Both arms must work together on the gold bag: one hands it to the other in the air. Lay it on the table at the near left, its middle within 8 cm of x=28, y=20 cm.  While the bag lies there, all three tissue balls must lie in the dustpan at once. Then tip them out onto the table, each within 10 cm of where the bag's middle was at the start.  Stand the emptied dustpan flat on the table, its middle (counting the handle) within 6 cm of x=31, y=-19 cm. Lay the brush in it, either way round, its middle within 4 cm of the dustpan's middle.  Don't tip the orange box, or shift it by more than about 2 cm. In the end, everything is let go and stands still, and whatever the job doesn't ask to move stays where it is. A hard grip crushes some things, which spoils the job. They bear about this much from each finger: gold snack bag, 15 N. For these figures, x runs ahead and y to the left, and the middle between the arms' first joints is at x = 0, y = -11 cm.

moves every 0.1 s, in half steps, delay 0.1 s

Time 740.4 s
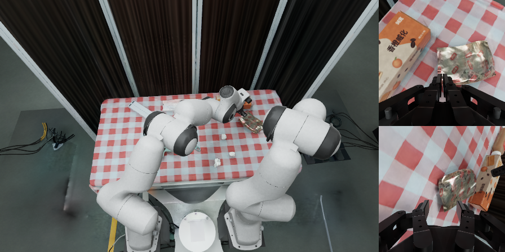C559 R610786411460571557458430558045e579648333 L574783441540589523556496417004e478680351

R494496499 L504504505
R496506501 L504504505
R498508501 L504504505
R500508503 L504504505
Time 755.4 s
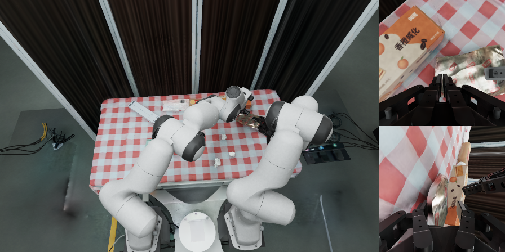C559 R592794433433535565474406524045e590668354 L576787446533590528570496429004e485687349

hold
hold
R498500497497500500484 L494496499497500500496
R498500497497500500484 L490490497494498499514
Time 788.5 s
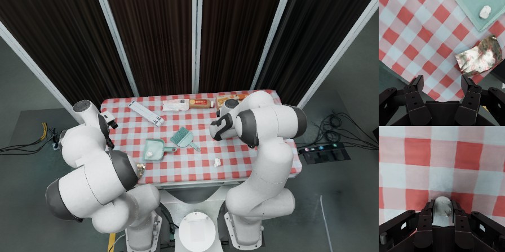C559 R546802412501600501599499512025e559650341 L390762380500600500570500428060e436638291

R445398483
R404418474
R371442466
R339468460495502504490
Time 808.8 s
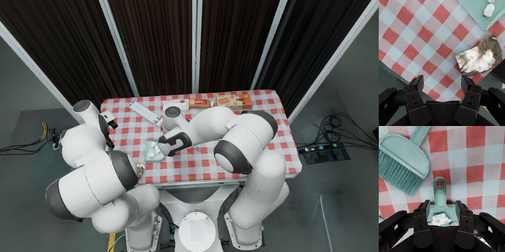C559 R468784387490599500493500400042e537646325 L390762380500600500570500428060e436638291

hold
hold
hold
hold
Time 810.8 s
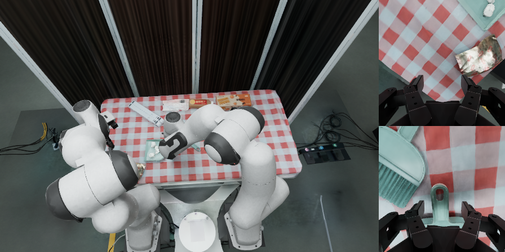C559 R468799388490599498493497400060e531653335 L390762380500600500570500428060e436638291

R494506509506498501500
R496504508506498501500
R496504508506498501500
R496504508506498501500
R498504507506498501500
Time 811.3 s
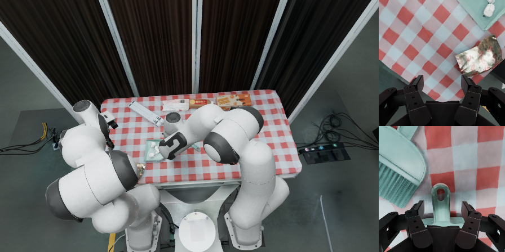C559 R467799388489599498493497400060e531654335 L390762380500600500570500428060e436638291

R496504505
R500504503
hold
hold
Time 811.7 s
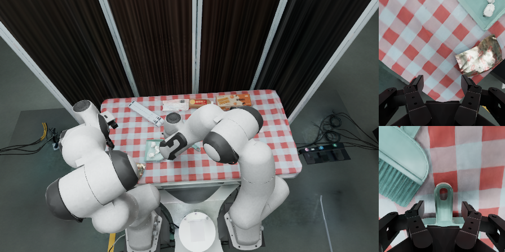C559 R467800389489599500494499400060e530654336 L390762380500600500570500428060e436638291

hold
hold
hold
hold
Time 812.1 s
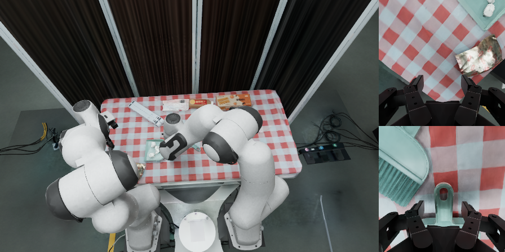C559 R467800389489599500495500400060e530654336 L390762380500600500570500428060e436638291

hold
R502498499500500500460
R502498499500500500460
R502498499500500500460 L500498500
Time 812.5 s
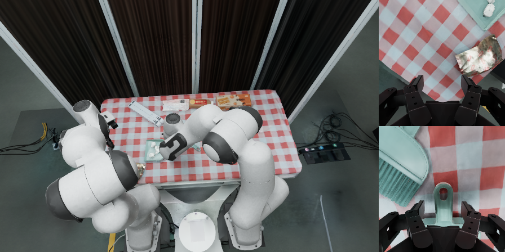C559 R467800389489599500495500400059e530654336 L390762380500600500570500428060e436638291

R502496499500500500460
R502498499500500500467
R502498499500500500467
R502492499500500503467
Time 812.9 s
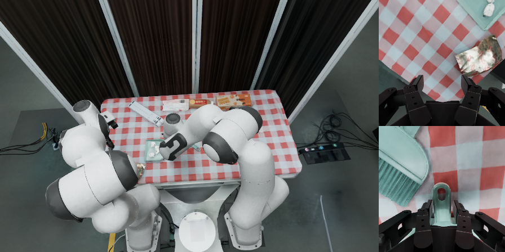C559 R467800389489599500495500400033e530654336 L390762380500600500570500428060e436638291

R502484499501500504490
R504468499501500512490
R508452497501500519490
R532442496499502523490
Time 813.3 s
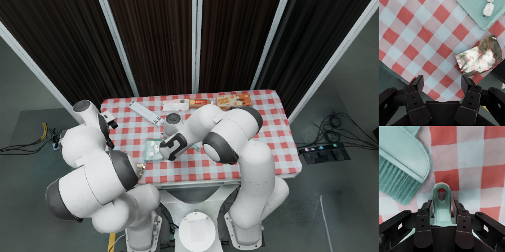C559 R466799390487599501494501400033e531654336 L390762380500600500570500428060e436638291

R558438497499502523490
R598450502499504516490 L515502504500506500500
R630464504502508509490 L530506507500512500500
R652476504501510504490 L572512514500528500500
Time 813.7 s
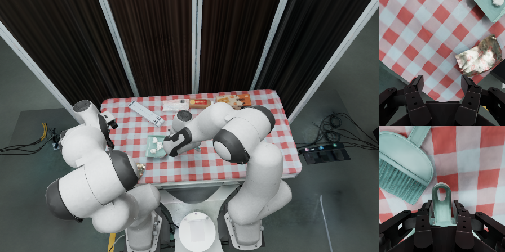C559 R471793390478598501492499400033e538650334 L390762380500600500569500428060e436638291

R661484503501510502490 L609520519500542500500
R663488502501510502490 L647528523500554500500
R661488503501510502490 L666532526502562499500
R658488502501510502490 L675534528504566499500
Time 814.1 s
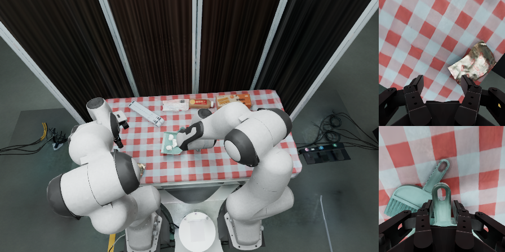C559 R497792393478597502485499401033e547645329 L405765384500600497552498415060e437638291

R658488502501510502490 L673536529506568501500
R656488502501510502490 L669538530506568501500
R656488502500510503490 L667540531504568499500
R656488502500510503490 L668546535503568498500
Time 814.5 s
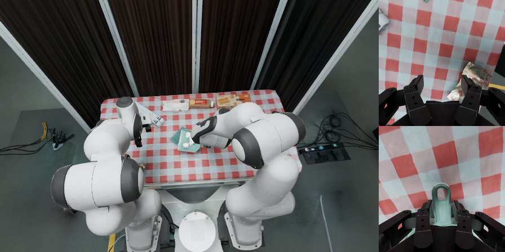C559 R521792395479598505479501402033e553643326 L431768387499600498520499402060e439638292

R654488503498510504490 L669550540502568496500
R651488503498510504490 L670552546500566497500
R650488504498510504490 L674554550499566496500
R650488504498510504490 L675554552499568496500
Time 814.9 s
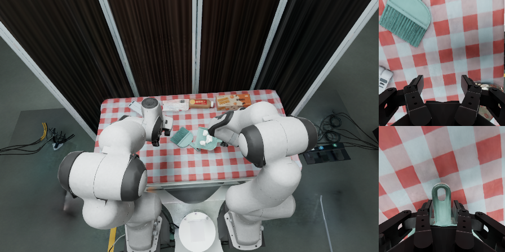C559 R545792397480598506472501404033e559642324 L456771390498600500485500401060e441638298

R648490505498508504490 L676556554498570497500
R650490508498508504490 L665556552499566498500
R650490514501506504490 L655554552500562500500
R650490518501506504490 L620548545502550499500
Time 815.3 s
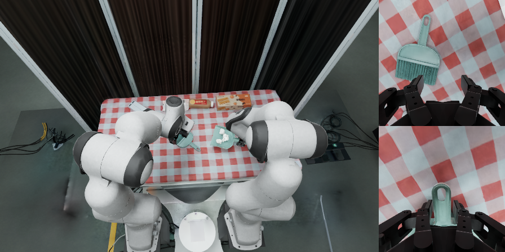C559 R566792397481598507466500406033e564642324 L479775394499600500456499410060e444640309

R650494521499506506490 L591542539500538497500
R651500523498506504490 L553534531500524497500
R652508524498506504490 L525526524502514499500
R653512526498506504490 L510520517503508500500
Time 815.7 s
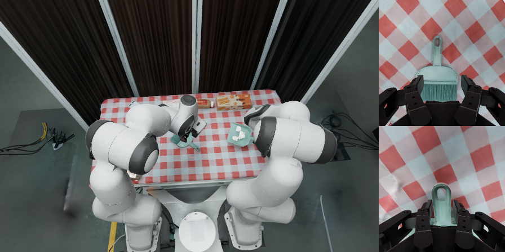C559 R592789399483598509459502409033e571643324 L495779398500600499438499421060e448643320

R653514526496506505490 L507516512
R655514525498506507490 L507516512
R656514526498506507490 L507516512
R642510527496506501490 L507516510
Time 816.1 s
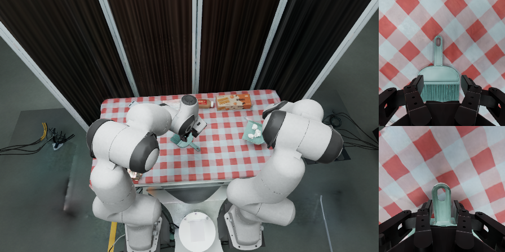C559 R616790401484598510453501412033e578646329 L495780399499600499436499423060e448644321

R625508527492504493490 L506514508
R580500528486500481490 L504510505
R542492526479500471490 L502504503
R503482528475500463490
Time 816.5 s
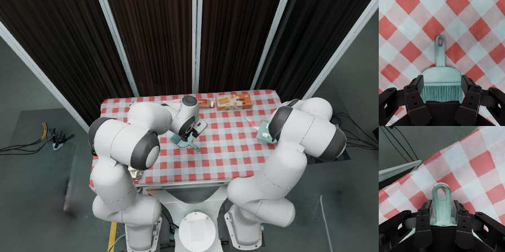C559 R635790402491599506450501413033e583649334 L496782400500600500435500424060e448645324

R478472531475500459490 L498496501
R470466530479500461490 L497496500
R469460525481500464490 L496496498
R473454517482500469490 L496496498
